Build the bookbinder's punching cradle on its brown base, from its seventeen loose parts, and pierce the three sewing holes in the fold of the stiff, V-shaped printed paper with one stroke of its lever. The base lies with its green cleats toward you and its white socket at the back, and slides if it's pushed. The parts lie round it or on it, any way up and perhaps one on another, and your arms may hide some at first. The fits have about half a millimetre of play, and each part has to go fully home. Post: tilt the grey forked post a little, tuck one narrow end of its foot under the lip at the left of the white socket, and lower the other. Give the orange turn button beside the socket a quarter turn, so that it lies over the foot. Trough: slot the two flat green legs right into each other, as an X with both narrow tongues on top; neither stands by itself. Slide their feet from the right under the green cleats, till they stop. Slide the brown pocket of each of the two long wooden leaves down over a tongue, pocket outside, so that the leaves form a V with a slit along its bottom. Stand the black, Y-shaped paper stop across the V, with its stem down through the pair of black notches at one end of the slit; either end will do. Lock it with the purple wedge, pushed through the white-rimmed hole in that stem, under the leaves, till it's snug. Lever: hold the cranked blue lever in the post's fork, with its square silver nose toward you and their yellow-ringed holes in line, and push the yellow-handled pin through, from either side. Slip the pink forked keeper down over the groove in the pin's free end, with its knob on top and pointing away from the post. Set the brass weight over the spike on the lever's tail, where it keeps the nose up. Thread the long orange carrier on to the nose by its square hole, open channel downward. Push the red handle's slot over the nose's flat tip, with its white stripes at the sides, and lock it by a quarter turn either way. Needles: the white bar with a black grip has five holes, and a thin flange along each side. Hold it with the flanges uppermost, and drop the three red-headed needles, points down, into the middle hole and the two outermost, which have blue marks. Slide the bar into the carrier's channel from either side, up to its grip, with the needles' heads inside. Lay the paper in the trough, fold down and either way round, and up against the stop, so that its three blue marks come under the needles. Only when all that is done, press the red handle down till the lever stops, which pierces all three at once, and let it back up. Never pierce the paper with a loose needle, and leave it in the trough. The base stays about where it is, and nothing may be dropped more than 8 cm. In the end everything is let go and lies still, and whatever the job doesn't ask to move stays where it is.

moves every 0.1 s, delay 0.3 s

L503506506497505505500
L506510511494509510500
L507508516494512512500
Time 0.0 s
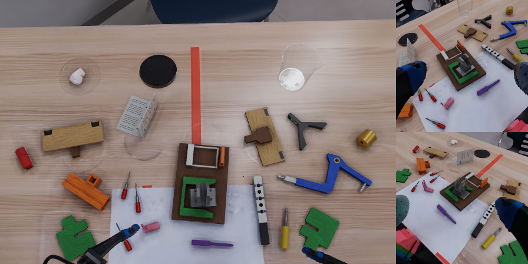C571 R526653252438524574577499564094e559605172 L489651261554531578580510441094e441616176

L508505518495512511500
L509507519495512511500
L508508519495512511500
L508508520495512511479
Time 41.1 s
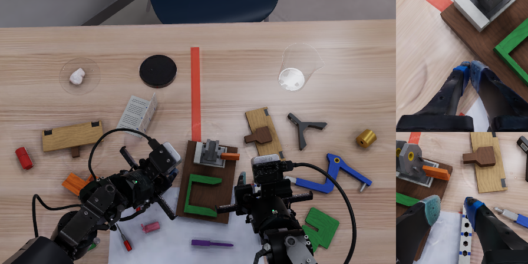C571 R525687296484564575598503518026e556637211 L489700300553573543563501422000e440633238

R519484484510486503500 L526482498506484492514
R518485483509486504500 L530481498507484491514
R520485484509486503500 L530480499508484491534
R521488483509486503500 L530480500508484491525
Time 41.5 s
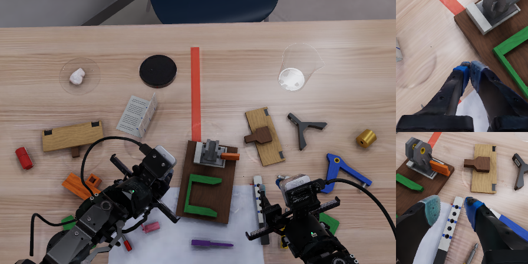C571 R531680289462550578591505541026e569628204 L488693299544569558577504437003e437634230

R521489483509486502500 L530480500507483491513
R521489482509486502500 L530479501508483491500
R519489484508487502500 L528480500507485492500
R518492487506490502500 L525483500506488493500
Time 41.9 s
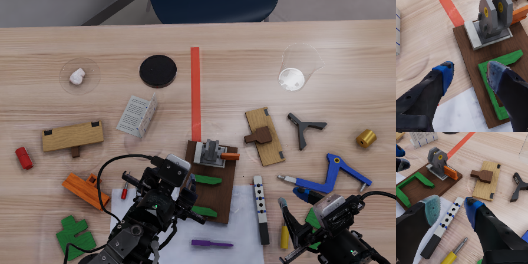C571 R537673283445536575581505558026e577621203 L494690298532563571589506455036e442637225

R514493490505492501500 L522485501505490494500e529505488
R510497495503496500500 L517488502504494495500e522503490
R508497496503496500500 L513491505503496494500
R507496495503495501500 L510492509504497496500
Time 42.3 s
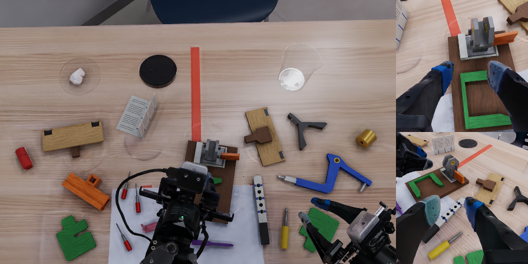C571 R543668277430524567569500572026e583616204 L501686298518555581597505475037e452640221

R508496496503496501500 L509490512504496496500
R507496497503496500500e508492509 L510489512504497496500
R507496497503496500500e508492510 L509488513505497496500
R508496497503496500500 L509488513505497496500
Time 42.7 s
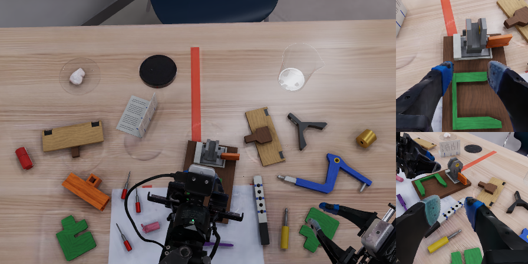C571 R545666275426521564565499576026e584614206 L503687297515556582598503480037e457641219

R507496498503497500500 L509488512505497496500
R505498499 L508488510504498496500
R504499501 L507488508504499497500
R503500501 L506488508504500497500
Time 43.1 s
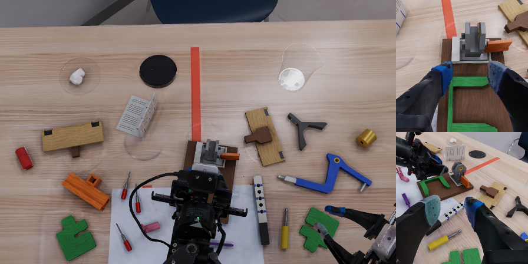C571 R547665273423518561562497579026e586613208 L504687299513554583599502483037e460641220

R503500501 L506489508503500497500
R502499501 L506489508504500497500e506500499
R502499501 L505491506503500498500e505500498
R502499501 L503495502
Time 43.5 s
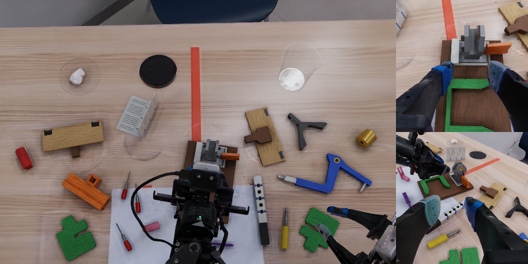C571 R547665273422517560561497579026e586612208 L504686300512553584599502485037e461641220

L502499500
hold
hold
hold
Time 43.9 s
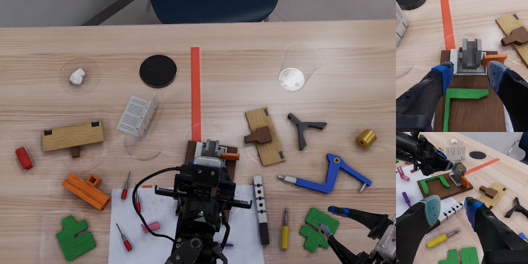C571 R548664273422517560561496579026e586612208 L505684302513550585599500485037e462641220

hold
hold
hold
L501503504
L503506509499500499500
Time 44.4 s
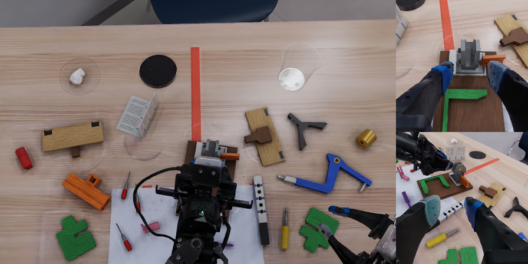C571 R548664273422517560561496579026e586612208 L505684302513550585599500485037e462641221

L502505508
L501501510
L502503510
L502504510
L501501507
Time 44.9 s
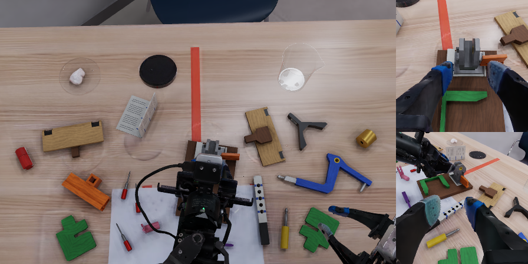C571 R548664273422517560561496579026e586612208 L506686304514552585599499484037e464641222

L501500507
L501502507
L501503508
L501503508
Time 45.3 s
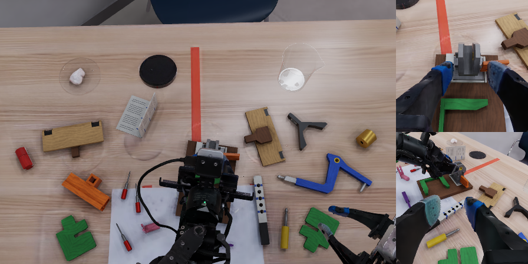C571 R548664273422517560561496579026e586612208 L507687306514552585599499484037e466641225

L501501506e499498510
L500500504e497499507
L501498503501501501476
L497500502500500501476
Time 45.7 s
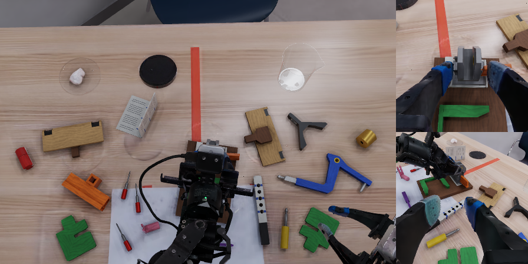C571 R548664273422517560561496579026e586612208 L507689308513552584599498486037e467640227

L498500501500501501486
L500500500500501501490
L499501500500500501490
L499500500500500500490
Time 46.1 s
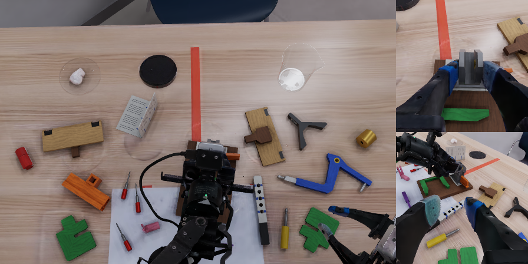C571 R548664273422517560561496579026e586612208 L507688309513551585599499485024e466640228

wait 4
L496500499500498500490
L493500499500496500490
L494499500500496500490
L493499500501496500490
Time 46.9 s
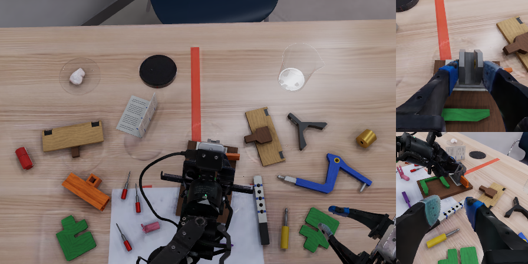C571 R548664273422517560561496579026e586612208 L507688309514551585599499485024e466640228

L491499500501495500490
L491499500500496500490
L491499500500495500490
L490499500501495500490
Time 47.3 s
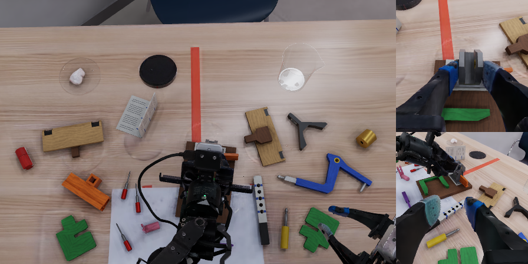C571 R548664273422517560561496579026e586612208 L506688309511551585599499488024e466640228

L491499500501495501490
L493499501501497501490
L495499501
L496499501
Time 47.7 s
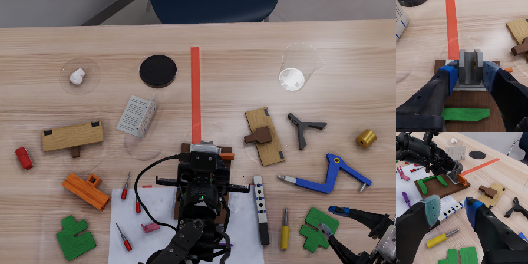C571 R548664273422517560561496579026e586612208 L503688308508552585600499492024e466640227

L496499502
L496499501
L497499501
L498500501
hold
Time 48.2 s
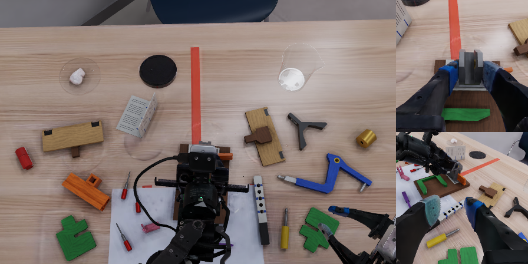C571 R548664273422517560561496579026e586612208 L503688308507552585600499493024e466640227

hold
hold
hold
L500500500500500500514
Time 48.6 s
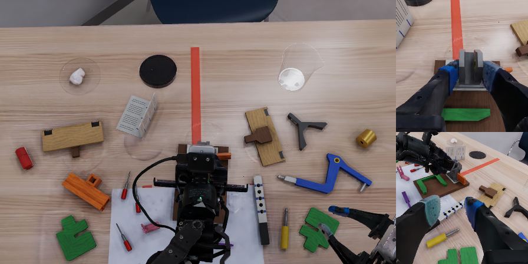C571 R548664273422517560561496579026e586612208 L502688308506551586600499494024e466640226

L500500500500500500511
L501500500499500499507
L503501499
L502501499
hold
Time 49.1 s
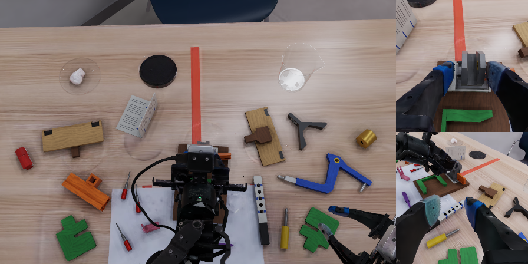C571 R548664273422517560561496579026e586612208 L502688309505551586600500495034e466640226

R500504499494506499500 L500494488500501500500
R500508498489512498500 L498487478
R498510494487514498500 L488485473503508500500
R498510493486514499500 L479489472505515498500
R498509492486513499500 L467492475506517500500
R498508493487513499500 L463493478507517500500e451488474
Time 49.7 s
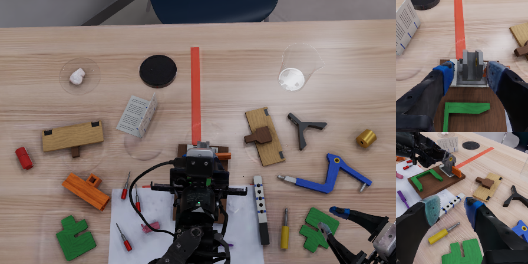C571 R549667273432527568571503570026e587609206 L501682304509549587600498491034e459640221

R498504495492508500500 L474496486504510501500e471491483
R498505495492508500500 L473498486504509501500
R500509496488512498500 L475492483506515499500
R498509494486514499506 L465492481507518500500
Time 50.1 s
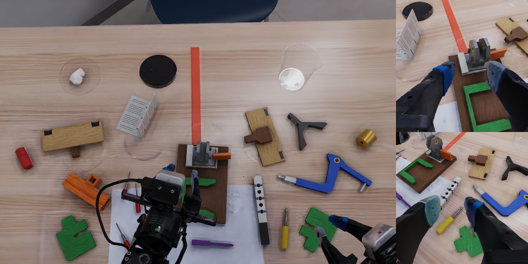C571 R549670271444539573581512557026e587606202 L492679297527541587596498471034e444638213

R497508493487514500506 L462492481507518501500
R498508493487515499511 L462493481507517501500
R498509493487515499508 L462495481506517501500
R497504496492508501500 L473501488503510502500
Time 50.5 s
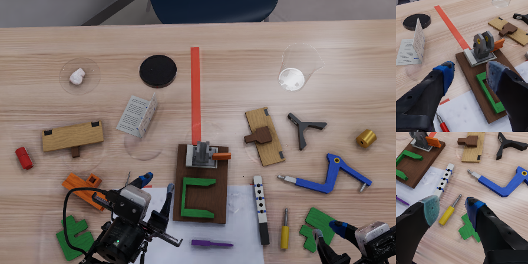C571 R550674270460554574591517537031e587605200 L482674290549530582586499448034e431631210

R497504497492509501500 L474499489504510502500
R499507497489513499500 L474492485506515500500
R497507497488515500500 L465493483507517501500
R496507496488514500500 L464492484508518501500
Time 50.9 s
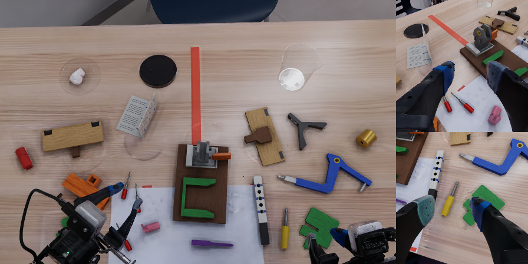C571 R550677268471565571596519522038e586606198 L472672284563524574576503435034e422624210

R497507496487514500500 L465493484507517501500
R496506496488513500500 L467492488506515501500
R496503499493509500500 L477495494504510501500
R495505498492509501500 L489498501502503501500
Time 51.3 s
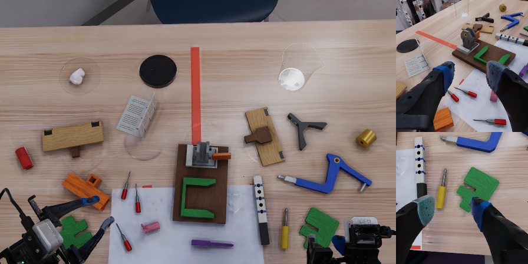C571 R551682266489579560599517495038e583610198 L460667275582514556555510417034e417619213

R497507496489513500500e484520499 L497500501
R497507496488515500500e480524500
R496507497488515500500
R499508498488515499500
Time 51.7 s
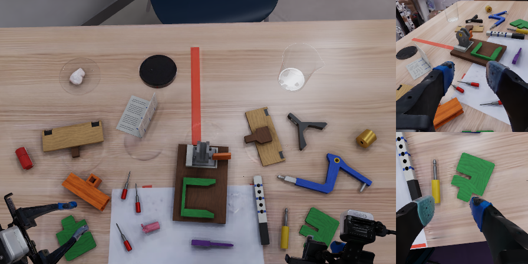C571 R552684264499586551597513481038e580615198 L454666273586512550548514414034e415617216

R499510496488516500500
R500506497492511500500
R500505500496506500500
R501507500498504500500e481509500
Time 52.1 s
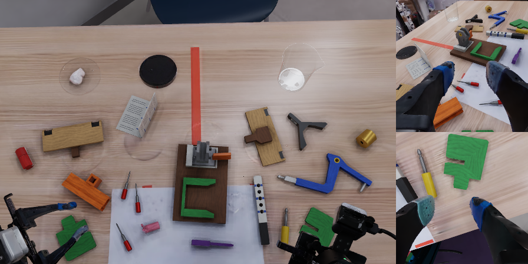C571 R551688262509594534592505461038e568626197 L454666273586513550548514413034e415617216

R500509499497504501500e478509499 Le498497505
R499508499497504501500 Le498496505
R500507500497504500500
R499506500498503500500 L499498502
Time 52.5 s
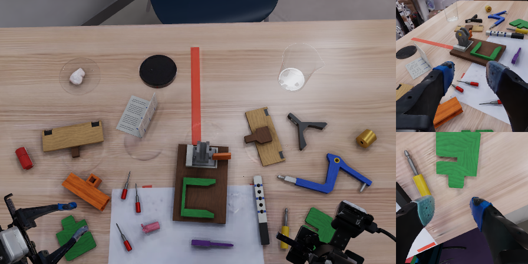C571 R552691262513596527588502453038e559631197 L454666273586512550548513413034e415617216

R499504499e485505500
R498502499e485504498
R498501498
R499501498
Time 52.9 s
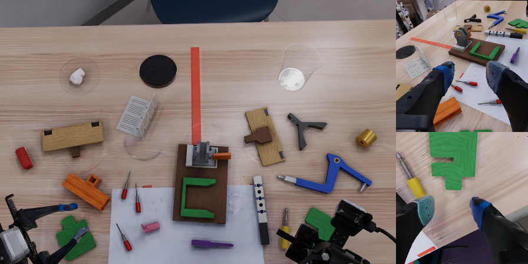C571 R552693263515596525587500451038e555633198 L454666273586513549548513413034e415617217

R498501498
R499501498
R499501498
hold
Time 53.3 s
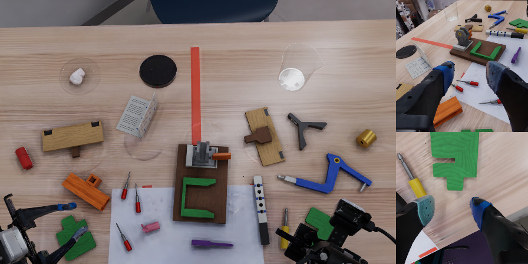C571 R552693263514596525586500450038e553634197 L454666273586513550548514413034e415616217

R501508501
R502514502
R502515504
R501508505e482505503
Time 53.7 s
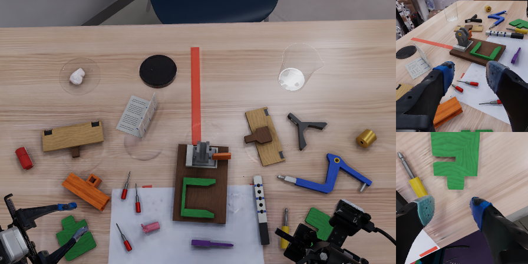C571 R552694262514596523587500450038e552634197 L454666273586513550548513413034e415616217

R501507504e481505502
R501507503
R502507503
R502506505
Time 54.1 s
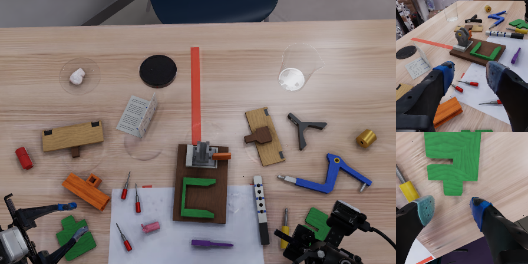C571 R552699263514596524587500450038e549635198 L454666273586513550548513413034e415616217

R500504504
R501504504
R501505505
R501504504
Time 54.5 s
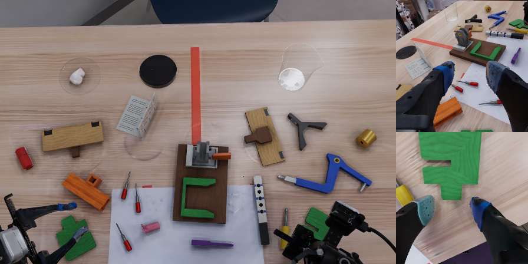C571 R553701263514596523586499450038e547636199 L454666273586513550548513413034e415616217

R500501503
R500499504
R500500503501500501474
R500499503501500501474
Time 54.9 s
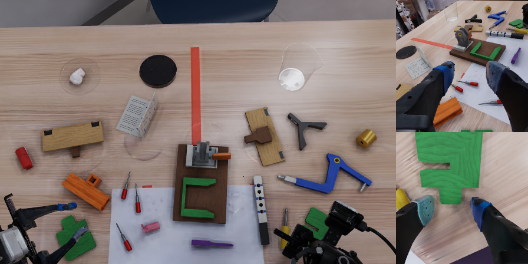C571 R553703263514596523586499450038e546636200 L454666273586513550548513413034e415616217

R501499502501501500485
R500499502501500500490
R500499502501500500491
R500500501500500500491
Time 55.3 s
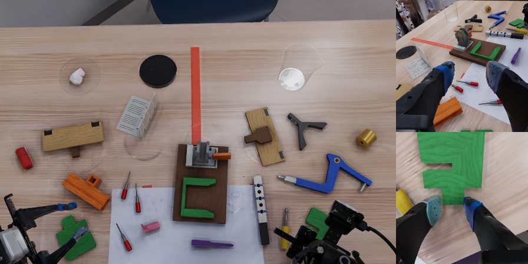C571 R553703263513596523586500450023e546636200 L454666273586513550548513413034e415616217

hold
hold
hold
hold
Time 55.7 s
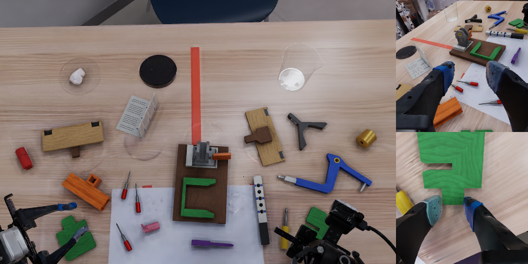C571 R553703264513596524586500450023e546636200 L454666273586513550548513413034e415616217

R500488499
R500476498
R494473506501492501490 L510502503506499505500
R487479512501484502490 L520503506512499511500
R481485515501481503490e505502508 L527502506514499512500
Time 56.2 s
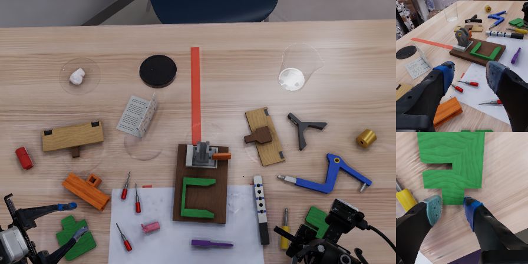C571 R553699264513596523586501449023e547636200 L454666273586513550548513413034e415616217

R481487517501481503490e504503511 L528502505514499512500
R481489515501482503490 L528503504514499512500
R481489515501481503490 L528502505514499511500
R482490514500481503490 L528502505514499511500
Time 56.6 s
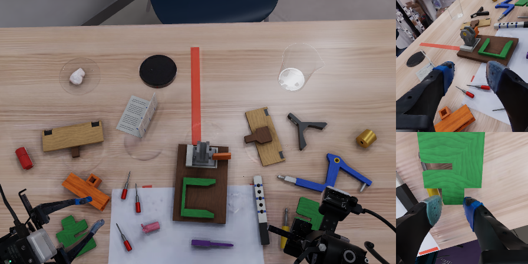C571 R546693268503597525595505470023e550636202 L462668276582519554545538419034e415617216

R483490515500481503490 L528502505513500511500
R483490514500481503490 L528502505513500511488
R483491513500481503490 L528501506514499512488
R483491513500482503490 L529501507515499511492
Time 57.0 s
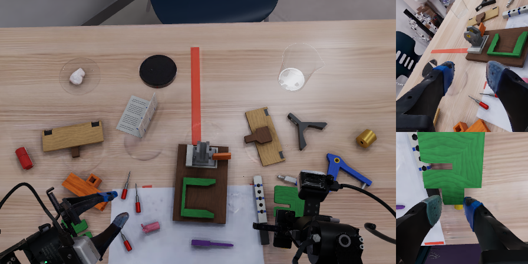C571 R539690273493597525599509493023e552637207 L470670279578523559537559428034e416619215

R484492513500482503490e513498524 L529500507515499511500
R483492514500481503490e514497526 L529501507514499511500
R485492514500481501490 L530500507514499510500
R483491514500481502490 L529501508514499511500
